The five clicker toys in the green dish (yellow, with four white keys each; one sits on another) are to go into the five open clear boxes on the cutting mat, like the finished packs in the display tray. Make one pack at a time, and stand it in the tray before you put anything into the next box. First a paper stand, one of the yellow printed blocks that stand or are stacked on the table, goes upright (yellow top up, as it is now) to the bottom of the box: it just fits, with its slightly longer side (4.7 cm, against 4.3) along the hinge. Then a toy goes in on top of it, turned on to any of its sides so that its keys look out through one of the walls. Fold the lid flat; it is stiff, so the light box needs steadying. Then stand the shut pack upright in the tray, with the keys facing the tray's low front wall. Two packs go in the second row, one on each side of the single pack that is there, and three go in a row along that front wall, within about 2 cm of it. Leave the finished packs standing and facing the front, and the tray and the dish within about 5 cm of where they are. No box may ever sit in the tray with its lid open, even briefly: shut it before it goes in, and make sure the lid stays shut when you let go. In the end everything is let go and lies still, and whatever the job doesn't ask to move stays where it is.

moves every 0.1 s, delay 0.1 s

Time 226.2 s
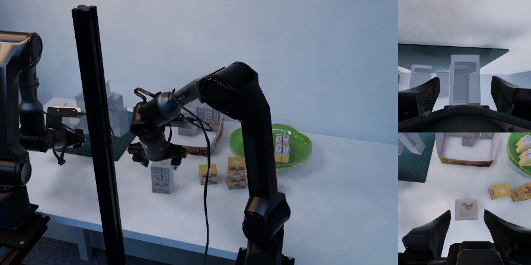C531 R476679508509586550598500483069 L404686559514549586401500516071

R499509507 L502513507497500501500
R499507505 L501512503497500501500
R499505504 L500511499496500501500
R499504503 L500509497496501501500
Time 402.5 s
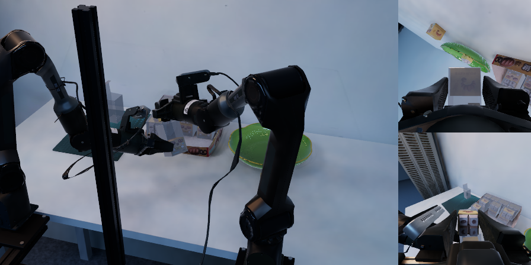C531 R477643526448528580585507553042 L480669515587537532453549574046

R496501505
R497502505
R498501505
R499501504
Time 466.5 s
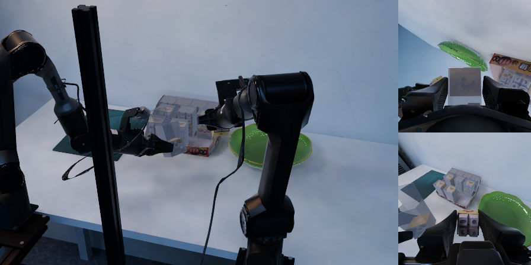C531 R511656528480557580597500524042 L480669515586537535450547573047

R465481475513488508490
R464480475513487508490
R466481475512487508490
R476486483508491507490
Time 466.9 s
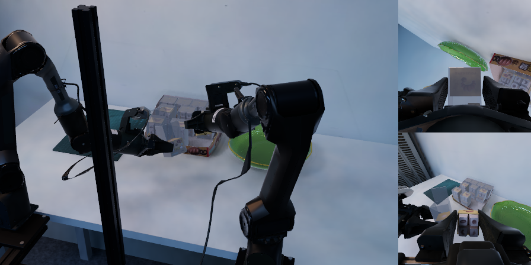C531 R500650520465543583593503538042 L480669515586537535450547573047

R479488485507492506490
R480489485506493506490
R480490485506492506490
R484491488505494505490
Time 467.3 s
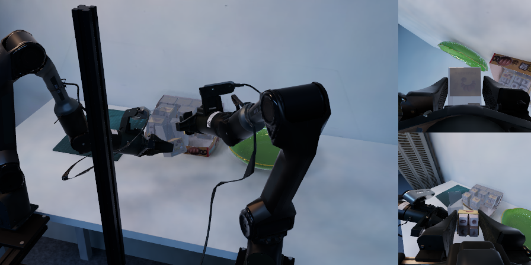C531 R493646515454534582588505547042 L480669515586537535450547573047

R486495494504496504490
R488499498503497503490
R490502501502498502490
R492505502
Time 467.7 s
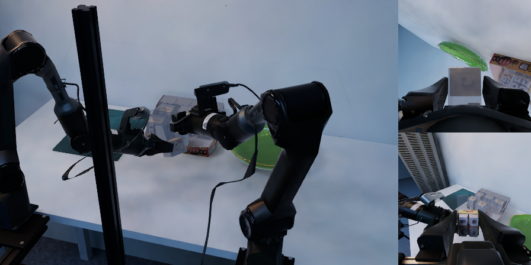C531 R488644514449529581585506552042 L480669515586537535450547573047

R492506503500499502490
R492504503501499502490
R492503504
R494501502
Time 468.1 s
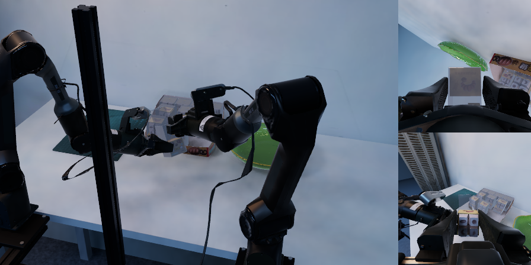C531 R486646515447528580585507553042 L480669515586537535450547573047

R497499502
R499498501
R499498501
R499498501
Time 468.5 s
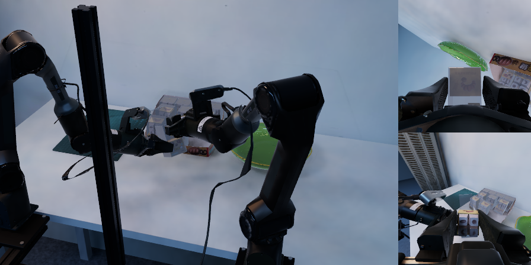C531 R485647515447528580584507553042 L480669515586537535450547573047

R499498501
R499498501
R499498501
R499498501
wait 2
R498497502
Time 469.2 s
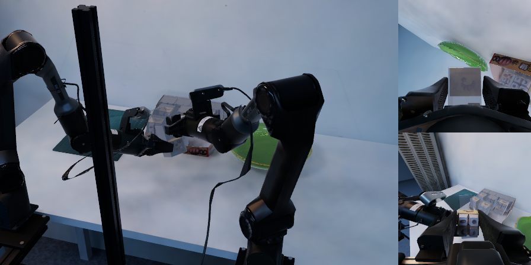C531 R485647515447527580584507553042 L480669515586537535450547573047

R497495503
R498494504500499500490
R498495504
R498496503
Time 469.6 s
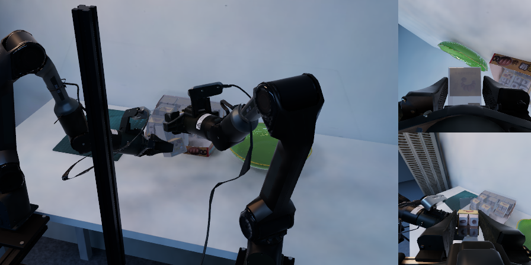C531 R484644516446525581584507554042 L480669515586537535450547573047

R498497503
R498496503
R498495503
R498496502
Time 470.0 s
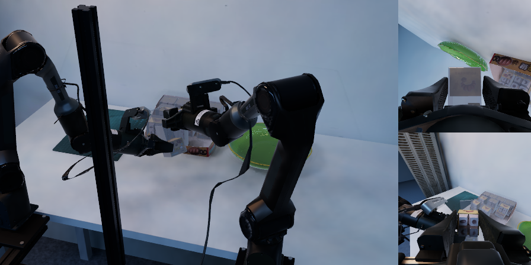C531 R483643517447526580584507554042 L480669515586537535450547573047

R498495502
R498494502
R498494502
R497494502
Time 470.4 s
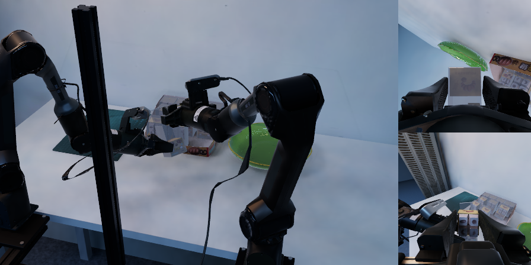C531 R483641519447526581584507553042 L480669515586537535450547573047

R497493502499499499490
R497494502
R498493502
R498493502
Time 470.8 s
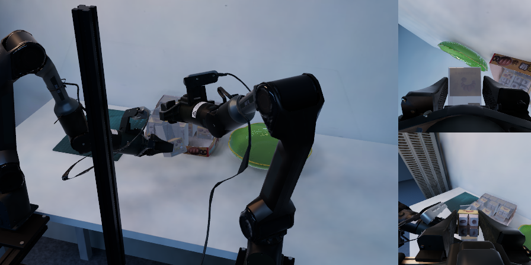C531 R481640520447527580584507554042 L480669515586537535450547573047

R498493501
R498493501
R497492502
R498493502
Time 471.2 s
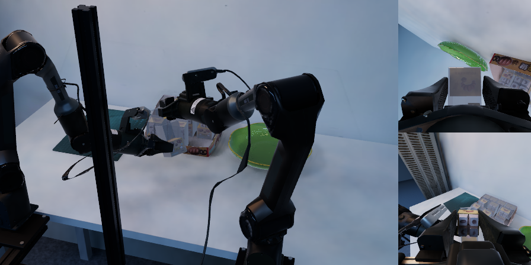C531 R481638521447527580584507554042 L480669515586537535450547573047

R497496502
R496501503
R497503503
R497505504
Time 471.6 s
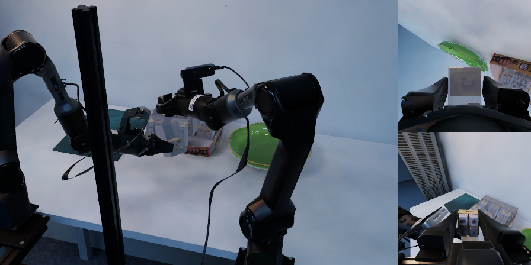C531 R480637522446527580584507554042 L480669515586537535450547573047

R497505504
R497503504
R496502505
R496502505
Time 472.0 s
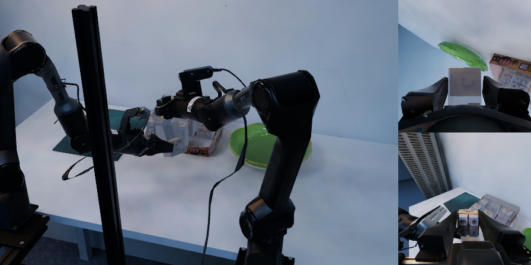C531 R479639523446528579584507554042 L480669515586537535450547573047

R496502505
R496503505
R496503505
R497502504
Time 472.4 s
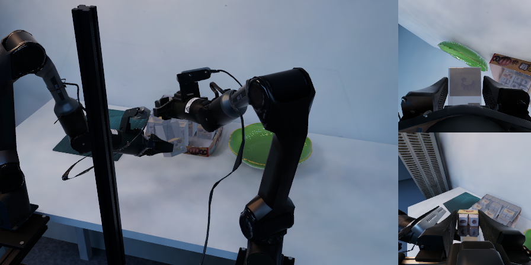C531 R477640525446528579584507554042 L480669515586537535450547573047

R497502505
R496502505
R496502505
R496502505
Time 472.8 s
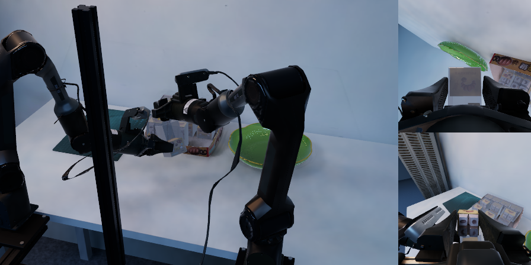C531 R476642526446528579584507554042 L480669515586537535450547573047

R496503505
R497502505
R497503504
R497504504
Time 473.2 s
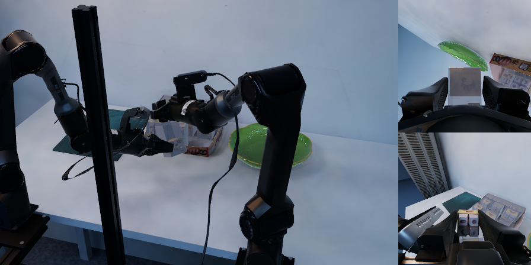C531 R475644527446528579584507554042 L480669515586537535450547573047

R498503503
R499504503
R500505503
R500505502
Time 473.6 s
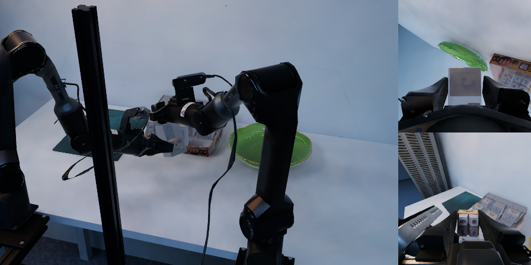C531 R475645528446528579584507554042 L479669515586537535450548573047

R502505503
R503508504
R503508503
R503509504 L502499500
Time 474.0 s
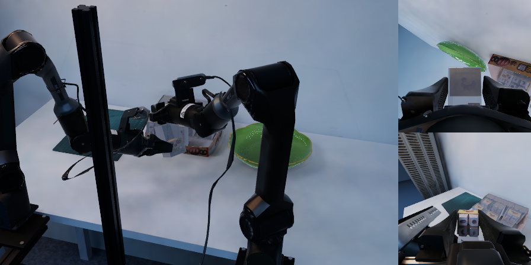C531 R474646529446527580584507554042 L479669516586538535450548572047

R504507504 L502499500
R504506504
R504506502 L501498500
R503506500 L501498500
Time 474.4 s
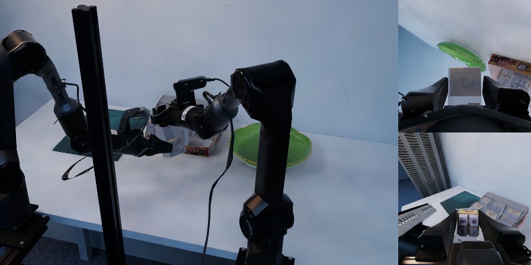C531 R475649531446528580584506554042 L479669516586538535450548572047

R503507497 L501499500
R503509494
R503510493
R503510494 L501499500
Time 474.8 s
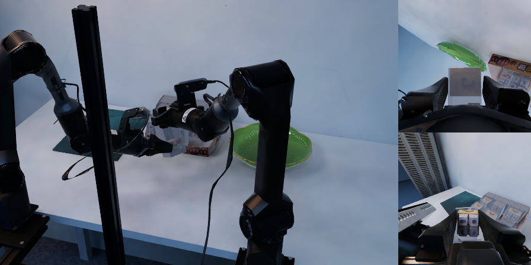C531 R475650530446527580583507555042 L479669516586538535450548572047

R503511496
R503510497
R503511497
R502512497
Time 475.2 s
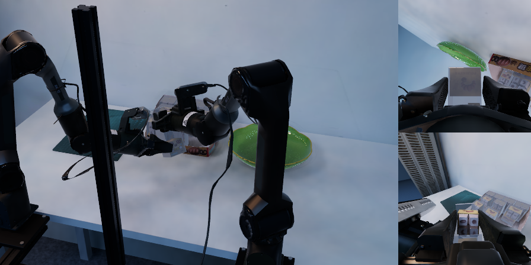C531 R476652530446527579583507555042 L479669516586537535450548572047

R502511497
R503513497
R504516497 L501498500
R503517496498499498490 L501498500
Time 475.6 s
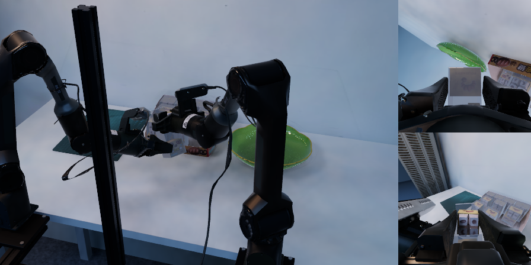C531 R475652530445525580583507555042 L479670516586538535449548572047

R503515496497499498490 L501497500
R503514496497500498490 L502496500
R503514496496500497490 L502495501
R503514496496500497490 L502495501
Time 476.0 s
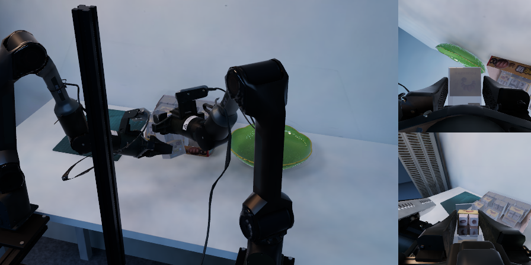C531 R475653530445523580583507555042 L479671516585539535449547572047

R503514496496500497490 L502495500
R503514496496500497490 L502495501
R503514496496500497490 L502495501
R503514496496500497490 L502495501
R503513496496500497490 L502495500
R503512496497500498490 L502494501
R503510497497500498490 L502493501
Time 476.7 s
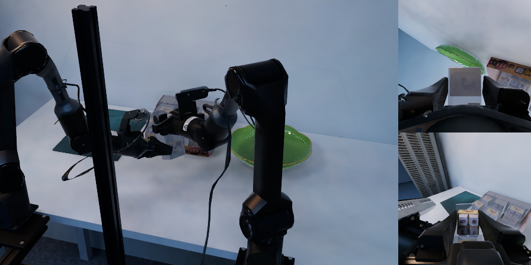C531 R475654530445524580583507555042 L479671515585540534449547572047

R500500500500500500490 L502492501501500497490
R500500500 L502492502502500497490
L502492502502500497490
L502492502501500497490
R500501500500500500514 L502492502501500497490
R500501500500500500512 L502492502501500497490
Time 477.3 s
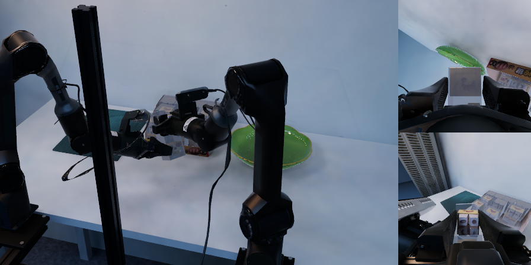C531 R476654529445524580583507555044 L479671515585540534449547572047

R500501500500500500507 L502492502501500497490
L502492502501499497490
L502492502501500497490
L502492502502499497490
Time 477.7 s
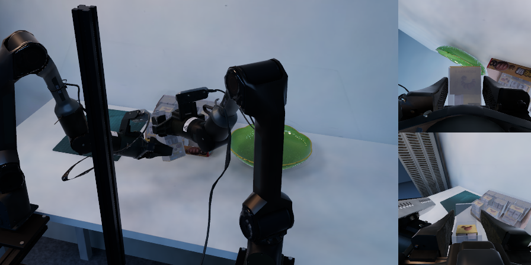C531 R476654530445524580583507555053 L479671515585540534449547572047

R503496495 L502492502502500497490
R506491491 L502492502502500497490
R508488488 L502492502501499497490
R509484488 L501493503501499497490
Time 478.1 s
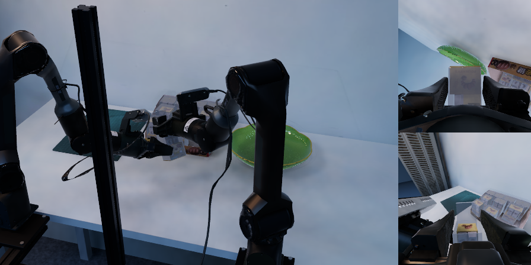C531 R476654528445525580583507555053 L479671515586539534450547573047

R509479489501500500493 L498500502504504501490
R509477488501500500493 L496505501508509504490
R510477488501501500486 L494512500511514507490
R510477488500501500486 L494516499513517508490
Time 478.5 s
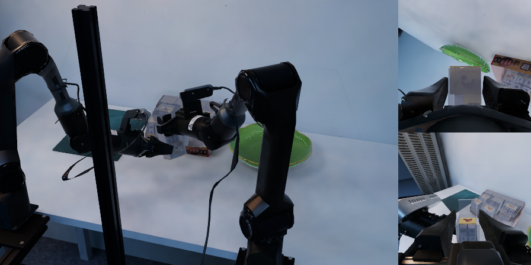C531 R479650524446527580583506555044 L479671515587538531454543578047

R509479488497502493486 L494517499513518507490
R509482489494504487486 L494516498513519506490
R508485491489503484486 L493516498512519505490
R506485493486501485486 L493516498512520504490
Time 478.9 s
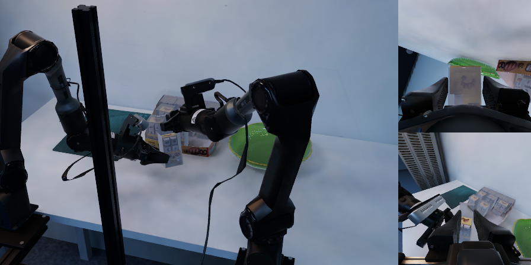C531 R483648519452538579585499553022 L477676515589541518469528591047

R503488495483497489488 L493516498511520503490
R500492496481494492491 L493515497511521502490
R497497501480493495494 L493515497511521501490
R493502504480492496500 L493515497511521500490
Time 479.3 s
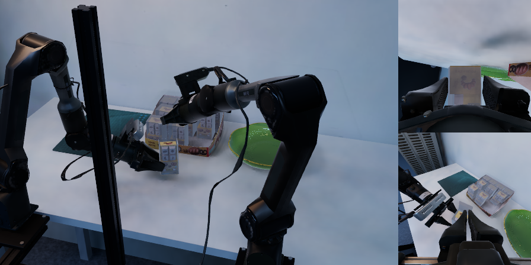C531 R484647517457561567583497556001 L476681514590543501491515598047

R491510510480493493500 L493517497510520499490
R491515513481494490500 L493520497510520499490
R491517516483497487500 L494524498507514499490
R492518518484498485500 L495527499504508499490
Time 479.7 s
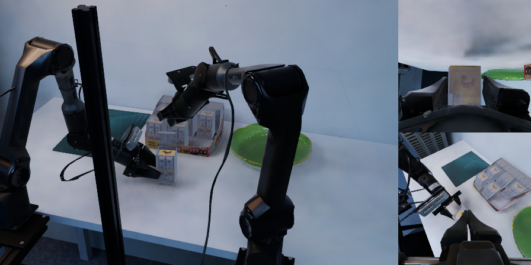C531 R481654520459579545578505563000 L474687513589542485515504599047

R493522518487499485500 L497519499501503499490
R493525516489500485500 L498509501
R496527512494501490500 L498503501
R498527509498502495500 L497503501
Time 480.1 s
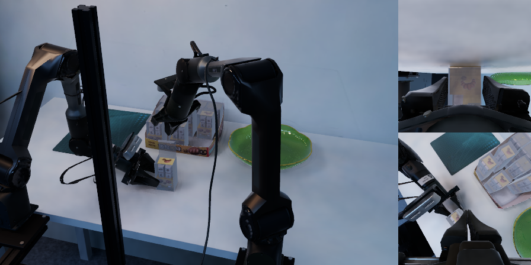C531 R479665524473592529576502564000 L474692512589541481521500598047

R497513501 L496503501
R495501494503501501500 L497503501
R494493488503501502500 L497503501
R495490485503501502500 L497503501
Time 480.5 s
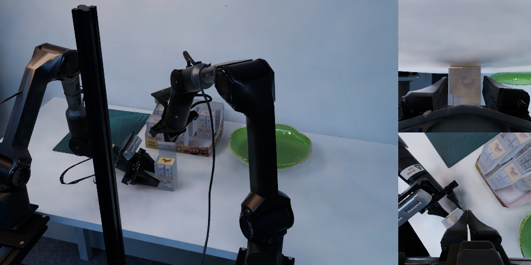C531 R479672523477594526577501564000 L474692512589541481521500598047

R495490485503502502500 L497503501
R494491485503502502500 L497503501
R494495486503502502500 L497503501
R494498487503501502500 L497503501
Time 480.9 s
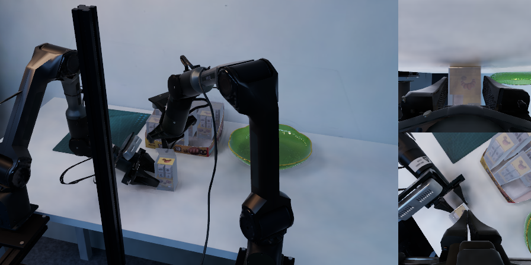C531 R478673517477594526577501564000 L474692512589540481521500598047

R495501489503501502500 L497503501
R495504490503501502500 L497503501
R496501494502501502500 L497503501
R497501498502501502500 L498503501
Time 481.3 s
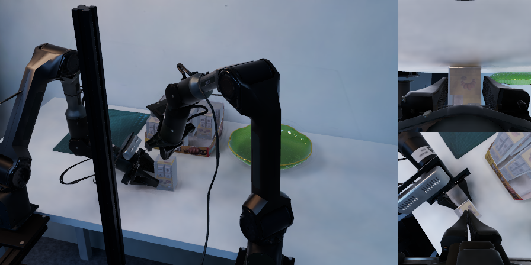C531 R477676512477593527576501564000 L474692513589540481521500598047

R498500500503501502500 L498502500
R497502500502502502500 L498502500
R497501500 L498502500
R498504499 L498502500
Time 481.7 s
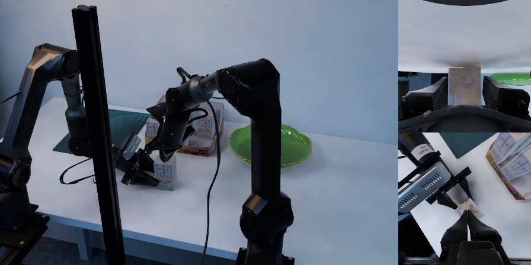C531 R476677512476593529577500564000 L473692513590540481520500598047

R498506499 L499502500
R499509499 L499502499
R499510498 L499502499
R500510498 L499502499
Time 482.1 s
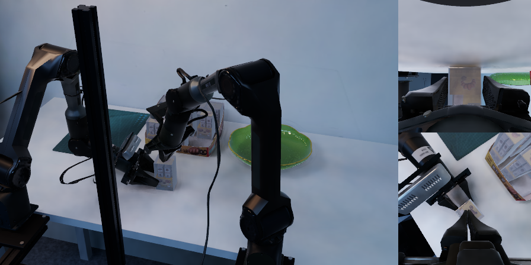C531 R476677513475592530577500564000 L473692513590540481520500598047

R500509497 L499502499
R501509496 L499502499
R501509496 L499502499
R501509496 L499502499
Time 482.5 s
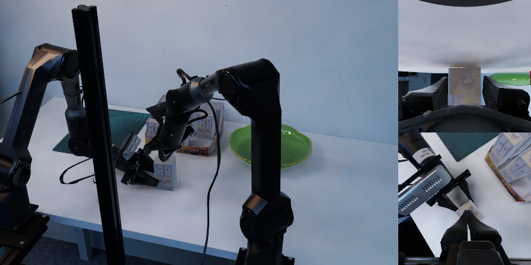C531 R476677513474591531577500564000 L473692513590540481520500598047

R501509496 L499502499
R501510496
R501510496
R501509496 L499501500500499501525
R501509496 L500501500500499501525
R501510496 L500500500500500501517
R502510496
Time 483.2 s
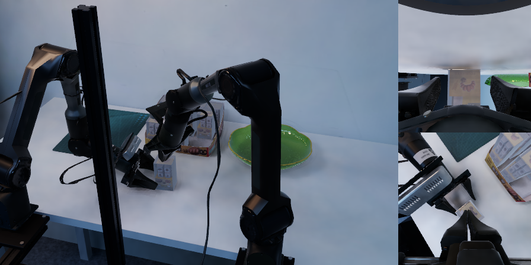C531 R475677513474591531577500564000 L473693513589542482519501598070

R502510496 L501498499
R502509496 L501497499
R502509496 L501497499
R502497497498501499500 L496495499
R502485498499500499500 L491493500
R502476497498506499540 L487491502
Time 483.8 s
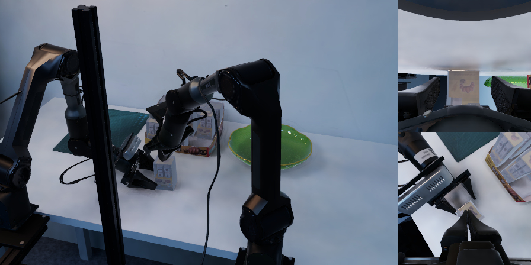C531 R475677513474591531577500564000 L472693514589542482518502598071

R500467498498512501540 L486488502
R498469501499519503540 L486487502
R497474503500522503537 L486487502
R498481502501524502524 L485486502
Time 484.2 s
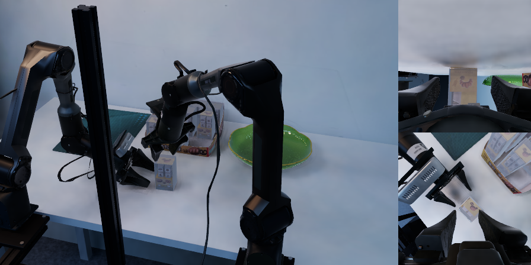C531 R476672510479594528584502554053 L467692515589543483518502598071

R499484501501525502509 L485486502
R499487502502526502500 L485485501502501498500
R499488502502526502500 L485485501
R498491502503526502500 L486484501502501499500
